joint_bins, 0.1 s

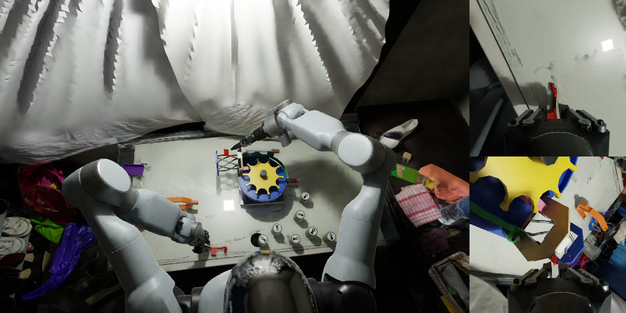R joints -136 -74 63 66 -49 31 46, 586 11 206, -3 74 -67, -61 52 60, 11. L joints -51 -63 139 -130 122 -15 -2, 225 149 16, -6 -18 -98, 94 -33 0, 20. Camera 14 46 1230, 46 -3 -89, -8 -100 0

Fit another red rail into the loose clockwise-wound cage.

128 128 128 128 128 128 128 27 128 128 128 128 128 128 128 48
